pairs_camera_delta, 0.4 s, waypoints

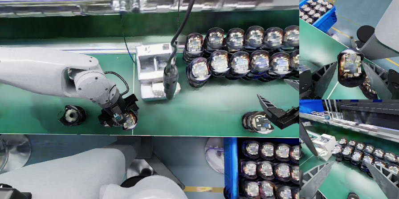R 332 -27 466, -34 -62 71, 88 -47 1, 82. L -80 72 650, 32 51 80, -83 55 -2, 63. Camera 749, -6 -13 -99

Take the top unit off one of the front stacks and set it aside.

L: position x=+69 y=+15 z=+7 rotation rx=-2.0 ry=-2.6 rz=-25.9 grip=-41
